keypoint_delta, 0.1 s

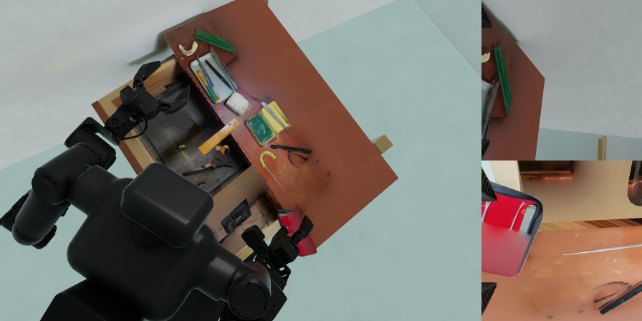R 169 1348 -83, 39 78 50, 69 -60 40, 85. L -192 1242 371, 61 28 74, 77 1 -64, 108. Camera 1539, 0 100 8, 100 0 0

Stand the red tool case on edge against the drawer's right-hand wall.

R462524480558466534509462503
